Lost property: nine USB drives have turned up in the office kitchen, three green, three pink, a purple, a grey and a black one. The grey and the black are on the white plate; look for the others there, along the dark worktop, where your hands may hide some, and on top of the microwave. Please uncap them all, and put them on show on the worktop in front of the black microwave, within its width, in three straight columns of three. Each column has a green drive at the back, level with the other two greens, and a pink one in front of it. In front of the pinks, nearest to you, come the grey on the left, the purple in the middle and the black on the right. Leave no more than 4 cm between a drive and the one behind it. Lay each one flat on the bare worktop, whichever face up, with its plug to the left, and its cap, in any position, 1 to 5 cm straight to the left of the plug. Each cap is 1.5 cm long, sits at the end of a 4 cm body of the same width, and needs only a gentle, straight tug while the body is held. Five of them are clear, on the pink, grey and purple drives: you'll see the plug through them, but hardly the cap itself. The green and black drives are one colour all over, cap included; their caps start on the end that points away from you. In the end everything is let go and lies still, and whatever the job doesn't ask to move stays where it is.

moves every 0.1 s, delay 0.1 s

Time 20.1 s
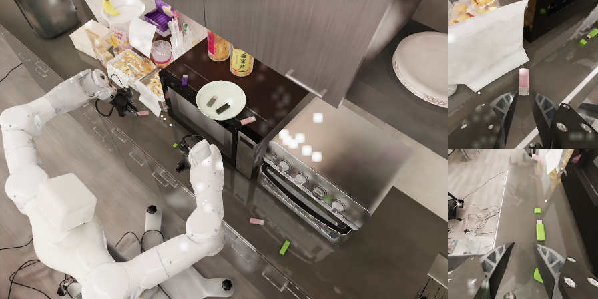C559 R458800418457582539567500574032e491723317 L406799477548588506512501401018e326727413

L523494474500513502490
L523495474500513502490
L523496474500512501490
L523497474500512501490
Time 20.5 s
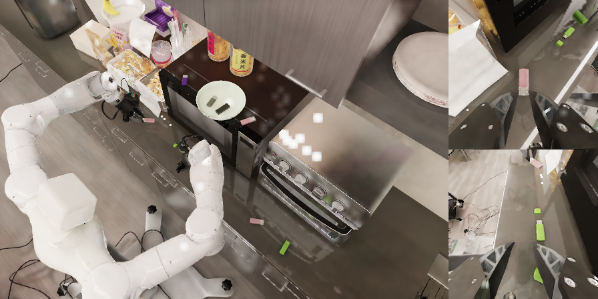C559 R458800418457582539567500574032e490723317 L415797466546589498494500400018e329726414

L522498474500513501490
L523498473500513500490
L523499474500513500490e511506504
L523500474499513500490e513508504
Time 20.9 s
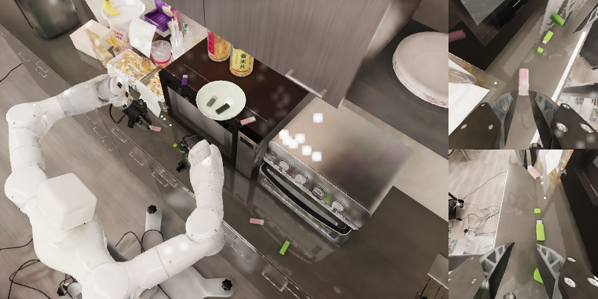C559 R458800418457582539567500574032e490723317 L424797456543589489476500403018e333727416

L525500474499512499490
L524501475500512498490
L522503474499513498490
L521504474499513499490
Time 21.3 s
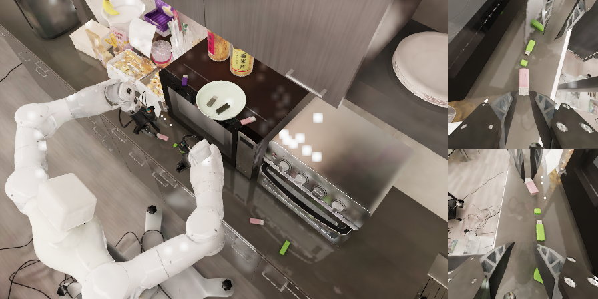C559 R458800418457582539567500574032e490723317 L434797445543588480459499409018e339729418

L521505475499512499490
L522506475499512499490
L520507477499511499490
L512505485500507499490
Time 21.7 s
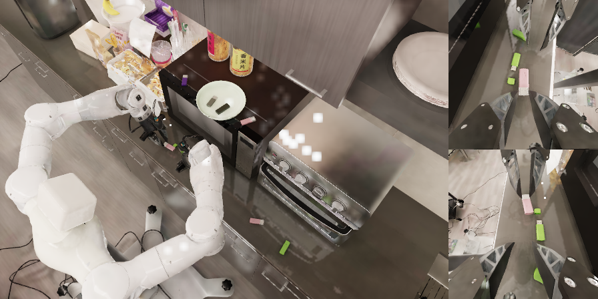C559 R458800418457582539567500574032e490723317 L443799434540587471444499417018e345730419

L509506489500506499490
L510506488500507499490
L510506487499506499490
L508505491499505499490
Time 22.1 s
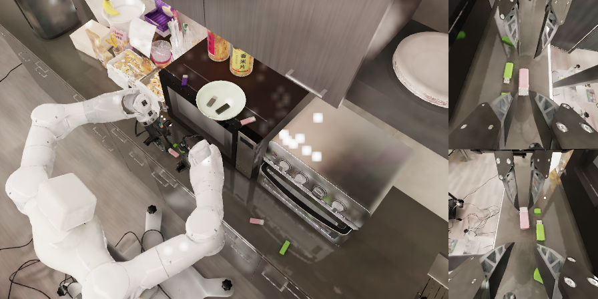C559 R458800418457582539567500574032e490723317 L446801429539586468437500423018e349732419

L505503495
L503504497
L502506498
L503507497
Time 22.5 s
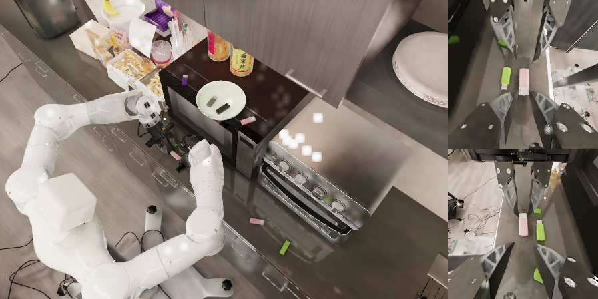C559 R458800418457582539567500574032e490723317 L448803427539586466435499424018e351732419

L504506497
L504506497
L503505497500501500490
L501503499
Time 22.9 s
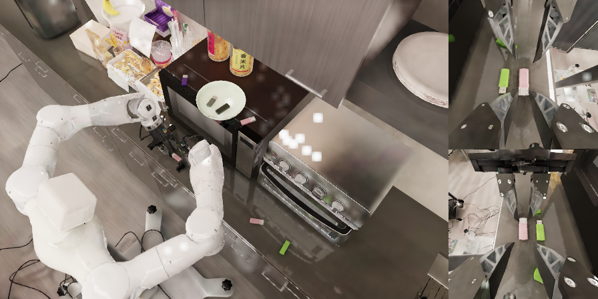C559 R458800418457582539567500574032e490723317 L449805426539586466435499424018e352733419

hold
hold
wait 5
R495507503 L502500498
R491514507 L503500497
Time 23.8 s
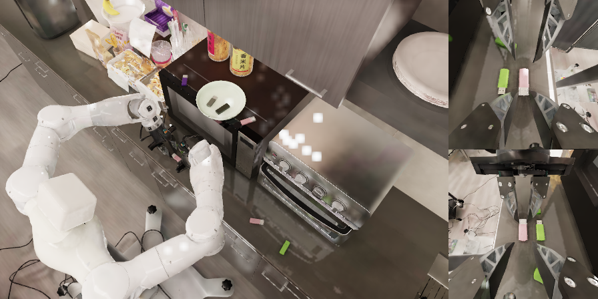C559 R458800419457582539567500574032e490724318 L450805426538586466434500425018e353734419

R491515507 L504500497
R495511505 L504500497
R498507504 L502500498
R499505503
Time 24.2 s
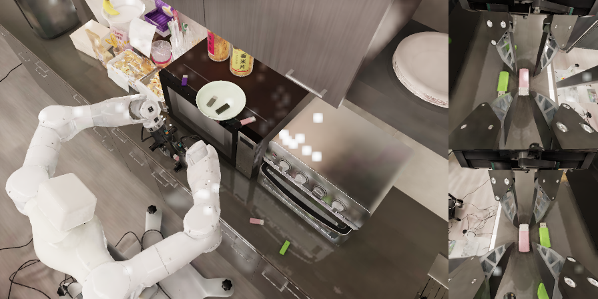C559 R455805421457582538567500574032e488727320 L451806425538586466434500425018e353734419

R500503502500501499467
R501501501500501499467
R499500500500500500482
R500500500500500500482
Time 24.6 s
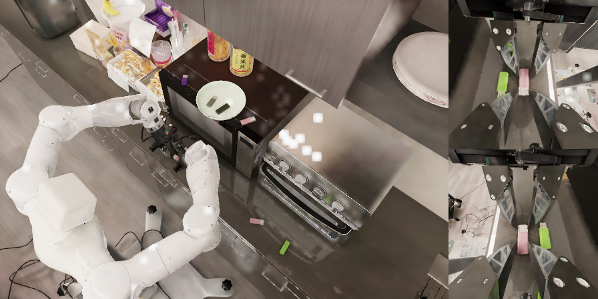C559 R455806421458582539567500574019e488727321 L451806425538586466434500425018e353734419

R500500500500500500482
L495499504
L491499508
L492500508
L494501507
R501501500 L494501507
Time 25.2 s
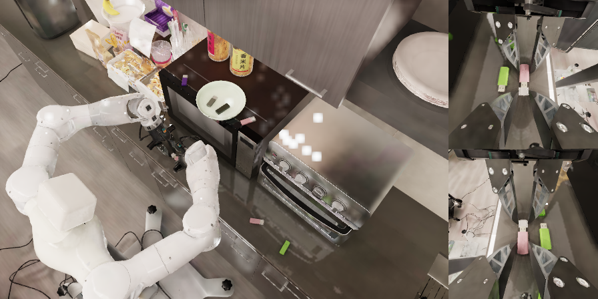C559 R455806421458582538567500574019e488727321 L448805427539586466434500425018e351733419

L493502507
L493502506
R500501500 L493502505
L493503506
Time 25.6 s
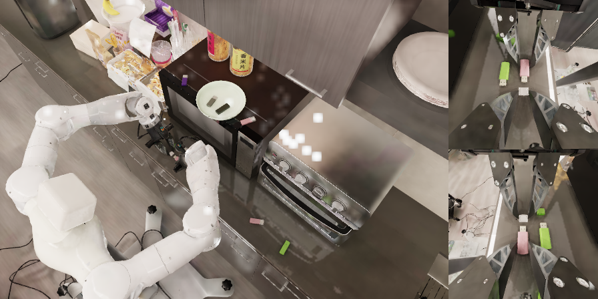C559 R455806421458582538567500574019e488727321 L446806429539586466434500425018e350733419

L495502505
L497502503
hold
hold
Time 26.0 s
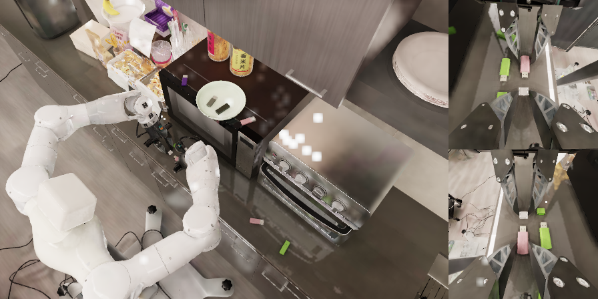C559 R455806421458582539567500574019e487727321 L445806431539586466434500425018e350733419

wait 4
R498500502 L498500501
R497499503 L496499503
R495500504 L496500504
R495501504 L496500504
R496501502 L498500502
R498501500
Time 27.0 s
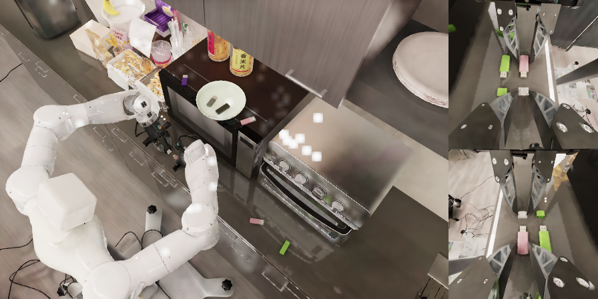C559 R454806423458582539567499574019e487728322 L443806432539586466434500425018e349733419

hold
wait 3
R499500499500500500515 L500500501500500500515
R499500499500500500515 L500500500500500500515
R499500499500500500512 L500500500500500500512
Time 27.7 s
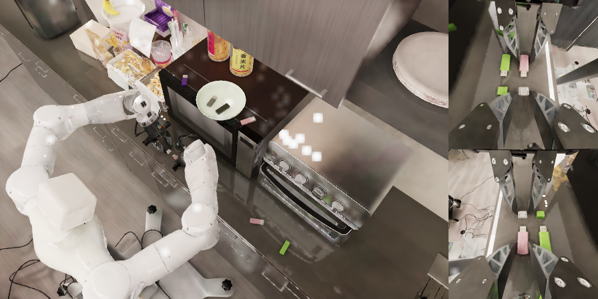C559 R453806423458582539568499574031e487728322 L443806432538586466434499425030e349733419

hold
hold
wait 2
R504493496500499499500 L498489502
R508486493500498498500 L496478505500500499500
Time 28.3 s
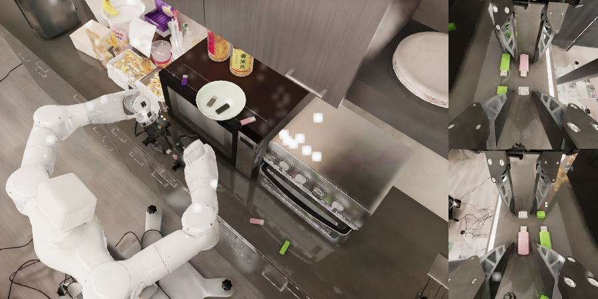C559 R453806422458582538567500574032e487726322 L442805432538586465434499425032e349733419

R510484495502493492500 L502479505500500498500
R509487498502489487500 L507486500
R507490498502487486500 L507491497499501499500
R508490498502487486500 L507492498
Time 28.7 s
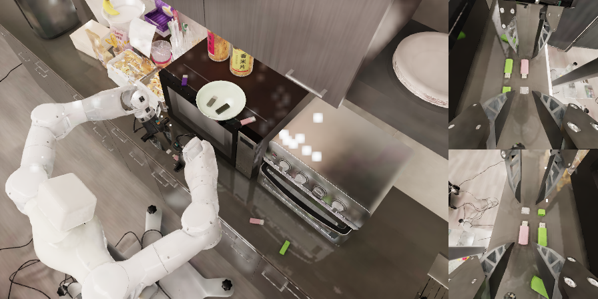C559 R457802420466587535556489582032e487720322 L443799433539585465434500425032e349731419

R510491497501486486500 L507494499
R509491499501486486500 L507494498499500498500
R510492499500487487500 L506494498
R510493499499486487500 L506496499
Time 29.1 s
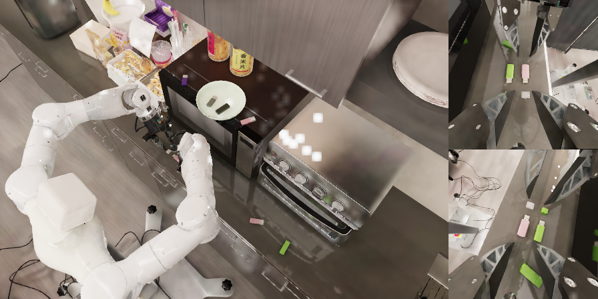C559 R461800418477593529535480591032e485714324 L445798432540584464433500425032e350731420

R512493500499486487500 L507496498
R513493499499486487500 L507495498
R513495499499486487500 L507494498499500499500
R512496499498486487500e492494507 L507495498
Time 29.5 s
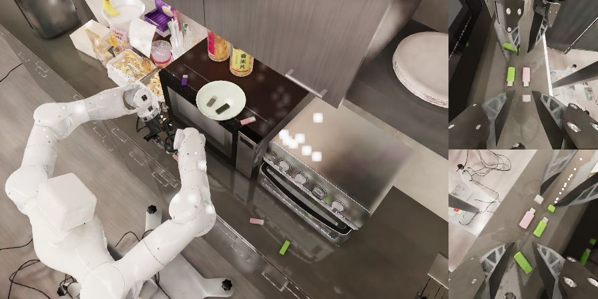C559 R465798417489597523511478597032e481709327 L447797431540584463433499425032e351730420

R512497499497486488500e492496507 L507495498499500498500
R511496500497486489500 L507495498e504494501
R512497500496486488500 L507496498e504493501
R513498499496486488500 L506497498
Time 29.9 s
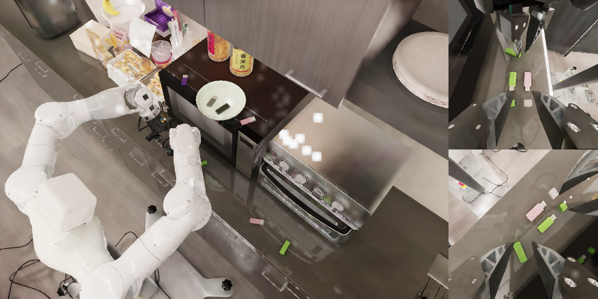C559 R469799415502599517487484598032e477707330 L450795430542583463433500425032e352730420

R508498500498492493500 L503498499
R508498500498493495500 L503498499
R509498500497490493500 L504498499499500499500
R508498500497491493500 L505497498
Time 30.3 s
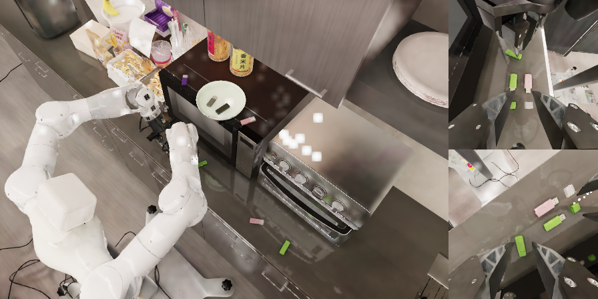C559 R472799415510599513472490595032e474706333 L451795430542583462433500426032e354729420

R508498500496491493500 L504497499
R510498500496490492500 L505497498
R508498501497491493500 L505496498
R505497501498495496500 L503496499
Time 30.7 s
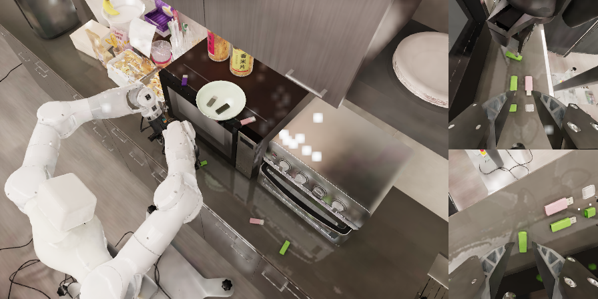C559 R475800414518598509458499591032e471706335 L452794429542583462433500426032e354729420

R503496501 L502497500
R503496501 L502498500
R502497501 L502498500
R502497501 L501498500
R502497501 L501498500
R502497501 L501498500
R502497501 L501498500
R502497501 L501498500
R501497501 L501498500
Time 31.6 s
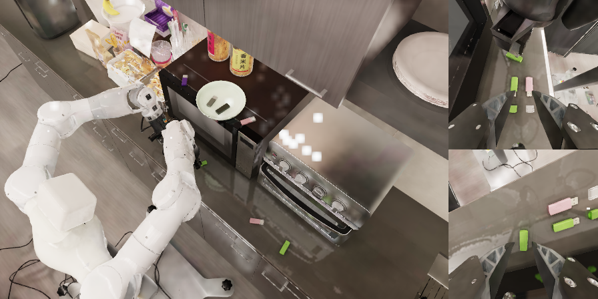C559 R475799414519598509457500590032e471706336 L453794429542582462433500426032e355729420

hold
hold
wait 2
R498505500
R497511500
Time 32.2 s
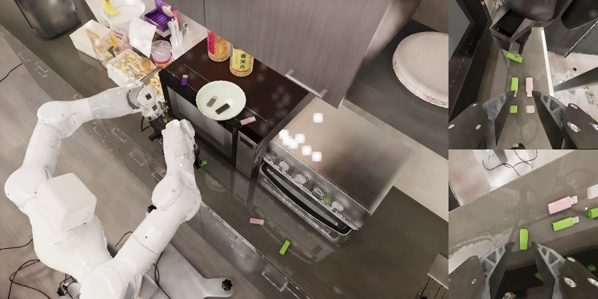C559 R476799414519598509457500590032e470706336 L453794429542582462433500426032e355729420

R497514500
R498513500
R500508500
R500508500
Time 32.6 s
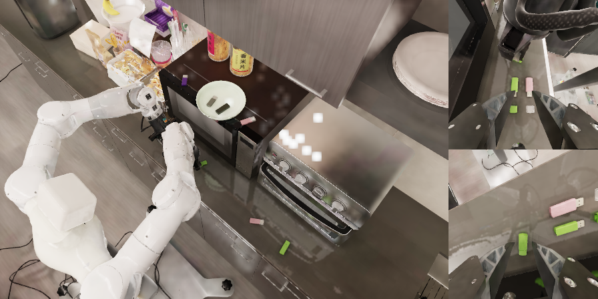C559 R475803414519598509457500590032e470708336 L453794429542582462433500426032e355729420

R501508501
R501509501
R501508501
R500507500
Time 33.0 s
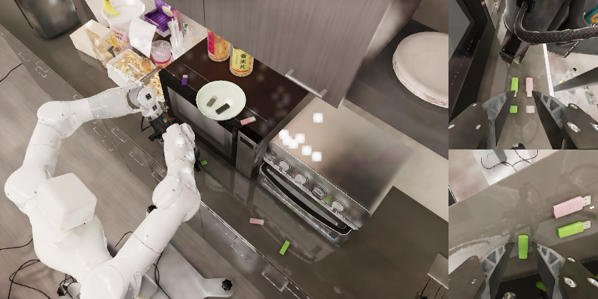C559 R476806415519598509457500590032e470710337 L453794429542582462433500426032e355729420

R499505500500501500467
R499503500500501500467
R499502499500500500482
R499502499500500501484
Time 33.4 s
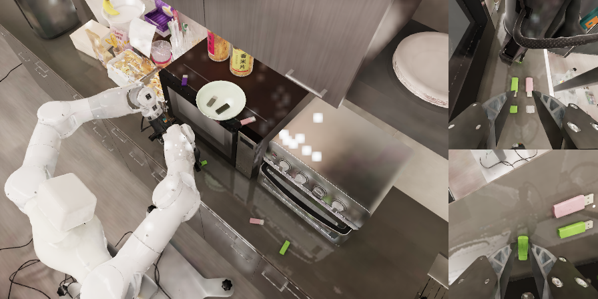C559 R476807415520598509458500591017e470710337 L453794429542582462433500426032e355729420

R499503499500500501484
R499503499500500500484
R499502499
R499502499
R499503499
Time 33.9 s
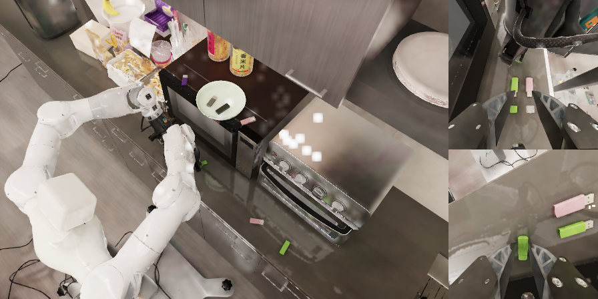C559 R476807415520598509458500591017e471709336 L453794429542582462433500426032e355729420

R499503499
R499502499
R499502499
R499503499
R499503499
R499502499
R499502499
R499503499
R499503499
R499502499
R497491497500500502490 L503501498
R496480496500500504490 L506501497
R507472494502499511490 L509501495
R516473491503499517490 L509501494
R516483494502501511490 L506501496
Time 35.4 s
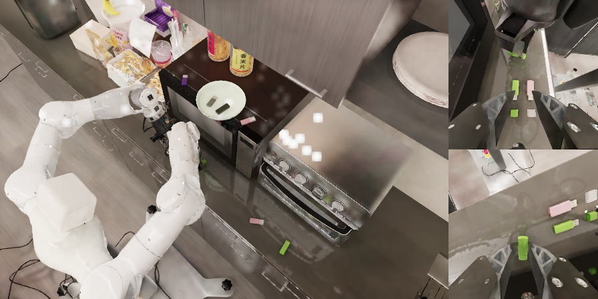C559 R479798411505599511457493590017e475706332 L456794428542582462433500425032e357729420

R503494500500478501490 L507502495
R495500501499454496490 L511502494499501499500
R500500501500450494490 L513502492
R501500500499451494490e507509497 L512503494
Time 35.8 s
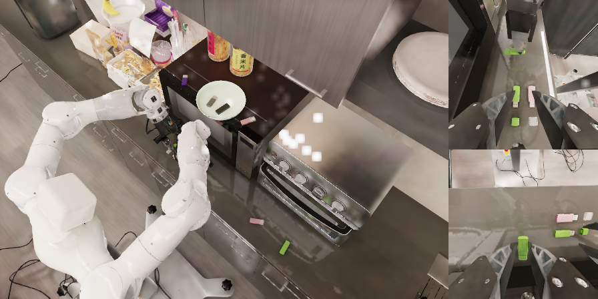C559 R480796412502599512417495556017e477705330 L460794426543582461433500426032e360730420

R499500499499450495490e491489504 L512504493
R495501501499449496490 L512504493
R501500495497440492490e481476508 L512504493
R502500489495430490490e480478508 L512504493
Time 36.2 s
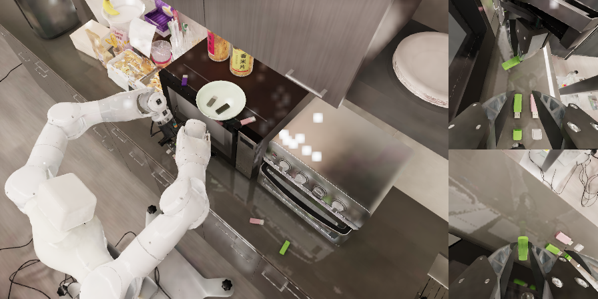C559 R479796415502599517400501506017e475703331 L464795423543582461433500426032e364730420

R501502484492421489490e479479508 L511505493
R501503477489415487490e480481508 L511505493
R508508468489433493490e493491502 L511505494
R517513462490457501490e507503496 L512506493
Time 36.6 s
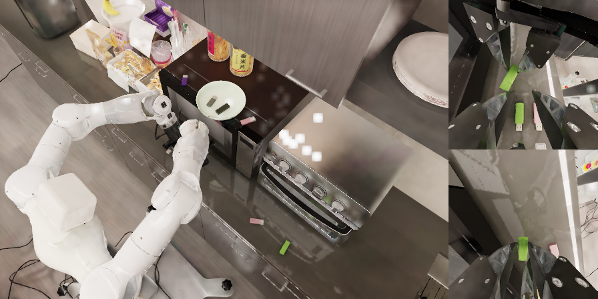C559 R479796416499598520423512437017e473700332 L469796420542581460432499427032e368731419

R514516473494484507490 L511506497
R513515491499498506490 L507505496
R503513497500499506490 L506504497
R504510497500500505490 L505504497
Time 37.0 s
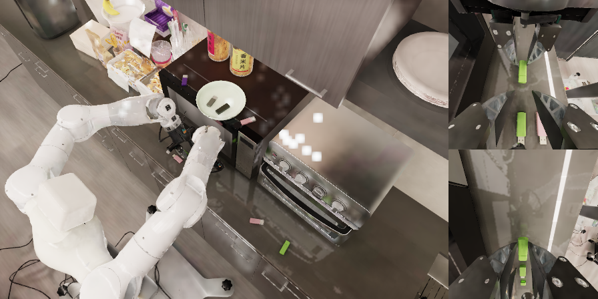C559 R483801410487598514433502426017e475702331 L473798419543582461433500426032e371732419

R503506498 L502503498
R500506499 L502503499
R498507500 L504503498
R498509500 L505504496
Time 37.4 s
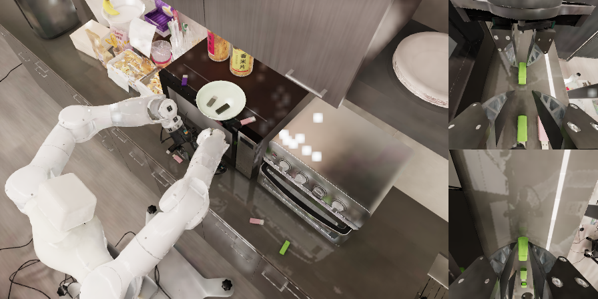C559 R484803410485598514432500426017e476705331 L474798418543582461433500426032e372733418

R499509500 L505504497
R499507500 L503504498
R499504500 L501502499
R499502499 L500502499
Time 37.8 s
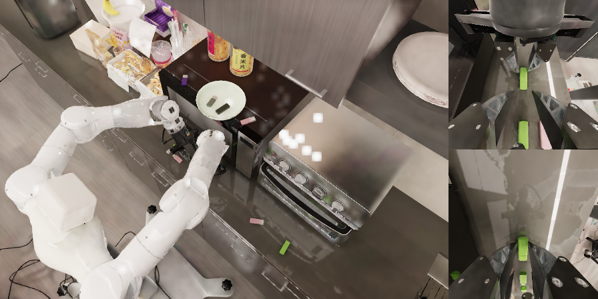C559 R484805410485598514433500426017e476706331 L475799417543582461433500426032e373733418

R500502499
R499502499
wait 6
L503508497
L507515494
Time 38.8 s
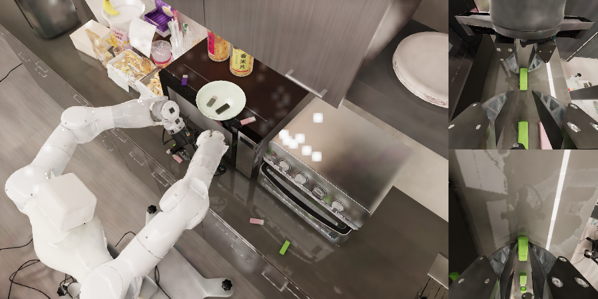C559 R483806410485598514433500426017e476707332 L476800417543582461433500426032e374734418

L506515493
L504511496
L503507498
L502505498
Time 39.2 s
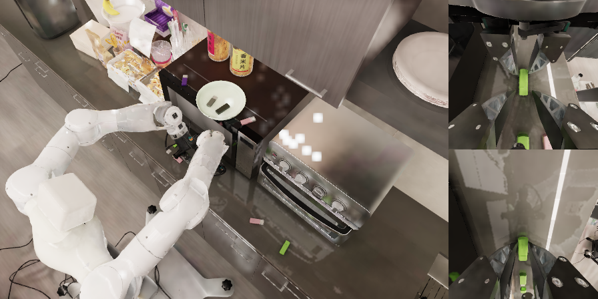C559 R483806410485598514433500426017e476707332 L478805414542582461433500426032e376736417

L501502500501500500467
L500501501501500500467
L500500500500500500482
L499500500500500500484
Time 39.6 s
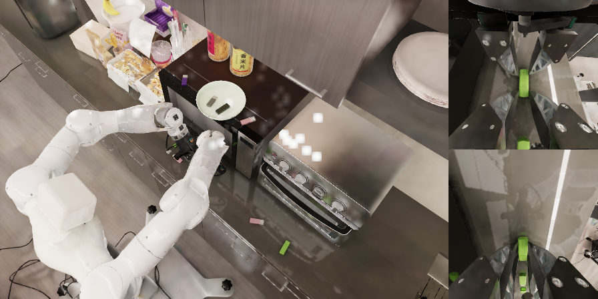C559 R483806410485598514433500426017e476707332 L479806414543582462433500426016e376736417

L499500500500500500484
L500500500500500500484
L494500505
L490500509
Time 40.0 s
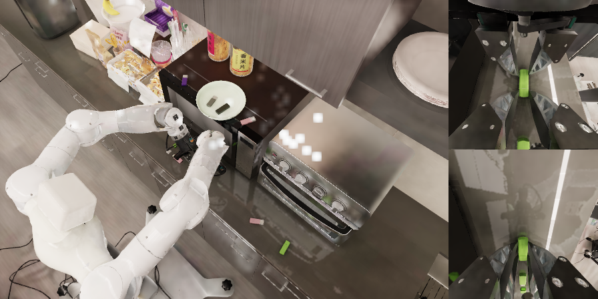C559 R483806410485598514433500426017e476707332 L478806414543582462433501426016e376736417

L491500509
L493500507
R501501500 L493501506
L493501507
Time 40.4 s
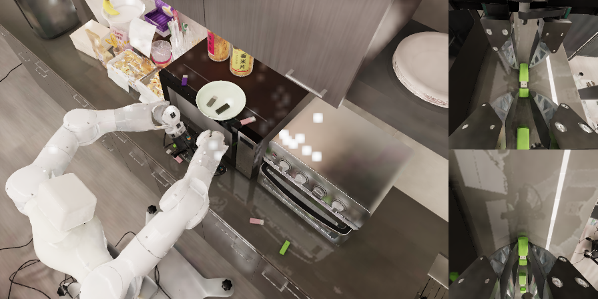C559 R483806410485598514433500426017e476707332 L475806418543582462433501426016e374736417

R501502500 L494501505
L493501506
R500502500 L493501506
L495501505
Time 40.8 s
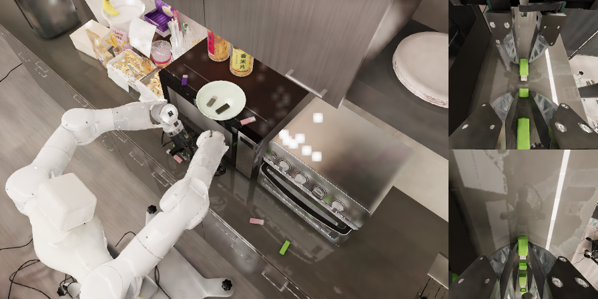C559 R483806410485598514433500426017e476707332 L473806419543582462433501426016e372736418

L497501502
L498501501
L498501501
hold
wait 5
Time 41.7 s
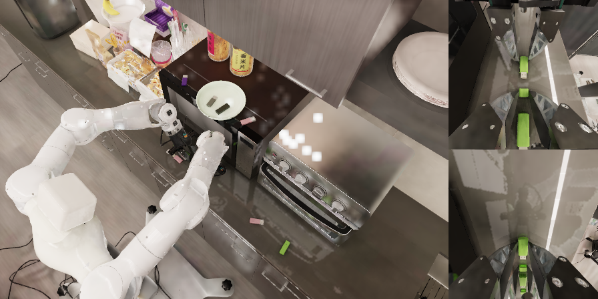C559 R483807410485598514433500426017e476707332 L472807420543582462433501426016e372736418

hold
R500500500500500500517 L500500500500500501517
R500500500500500500517 L500500500500500501517
R500500500500500500513 L501500500500500500513
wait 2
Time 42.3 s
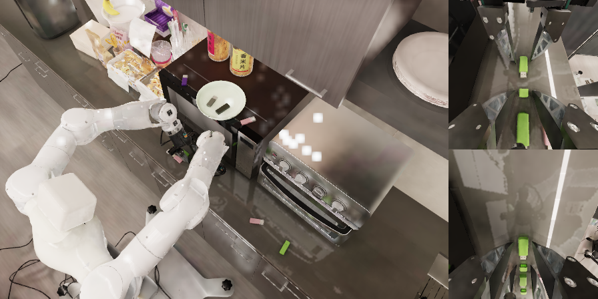C559 R484807410485598514433500426032e476707331 L472807420542582461432500426032e372735418

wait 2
R503490496500502500500 L498490503
R506481493 L495480505
R515478487500507499500 L501479501
R518482480500511499500 L508486494501500500500
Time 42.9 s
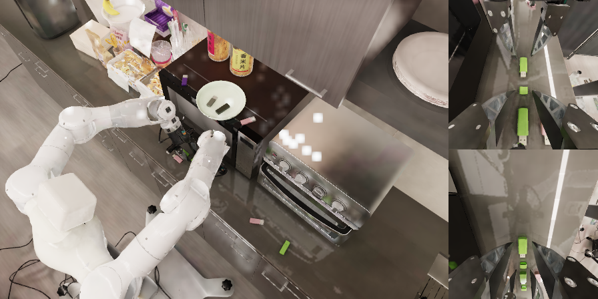C559 R487802406487598514429500430032e478703328 L471802421542582462433500426032e371734418

R520488475500512500500 L510492490
R521491474500512500500 L510493491
R522494473500512499500 L509495493500500501500
R521494474500512499500 L510494492
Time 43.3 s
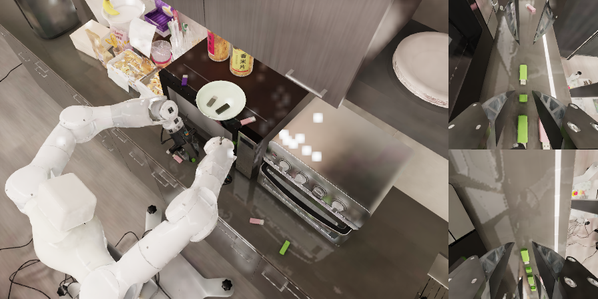C559 R496798396490598516418501443032e484696318 L474800418541583462433500426032e373733418

R521495474499512499500 L509495492
R522495474500512499500 L509496493
R522495474501512500500 L510495492501500500500
R522495473500512500500 L510495493
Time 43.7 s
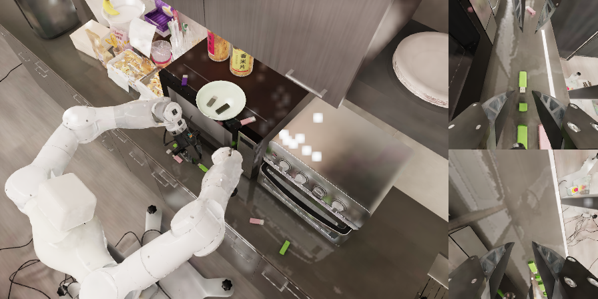C559 R504797385494598518409502459032e488693308 L478799415540584463433500426032e376732417

R522495473500512499500 L509496492
R521495474501512499500e511499471 L509497492
R521496474501512500500e510500470 L509496492501500501500
R520496476502512500500 L510496492
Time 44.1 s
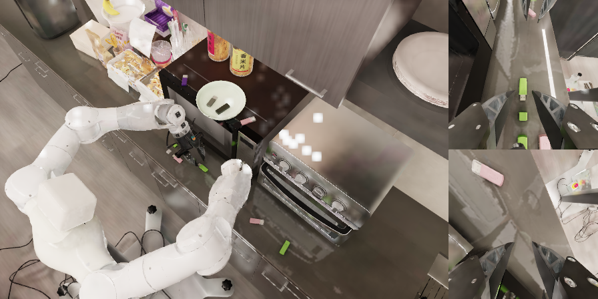C559 R514796373499598518403503476032e492691297 L481798411540584463433500426032e379732417

R522496475501512500500 L510497493
R522498473501512500500 L508499494
R522498474502512500500 L508499493
R521499474501512500500 L509499492
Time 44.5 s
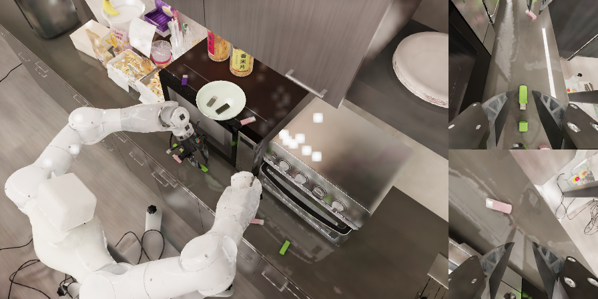C559 R523795363502598520400504493032e494692286 L484798409539585464433500426032e382732415

R522500474501512500500 L509499492500500501500
R522500474502512500500 L509499492
R523501473502513500500e499498481 L509499492
R522502474502512500500e498498483 L509499493501500500500
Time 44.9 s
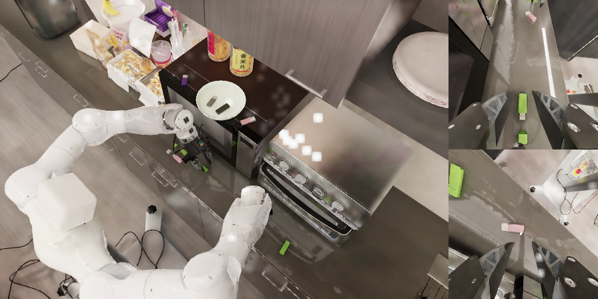C559 R532796352506597522401504511032e495693277 L488798405539585464432500426032e386732414

R523502474502512499500 L509499493
R522502474502512500500 L509500493
R521501474502512500500 L508500494501500501500
R524501474503513500500 L508500493
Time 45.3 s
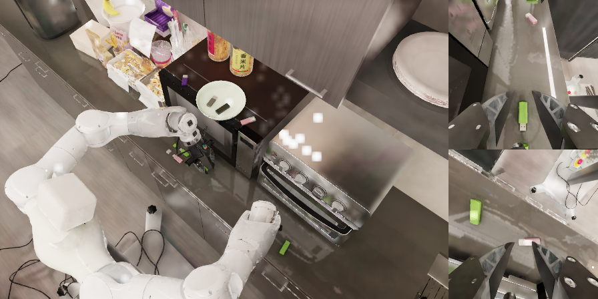C559 R541797341511597522404504528032e495694269 L491799402538585465432500426032e389732413

R523502474503512500500 L508500492e508505495
R524502473503512500500e498502486 L508500493e508505495
R514500485502508500500e498497495 L506499495
R513499486501507499500 L506499496500499500500
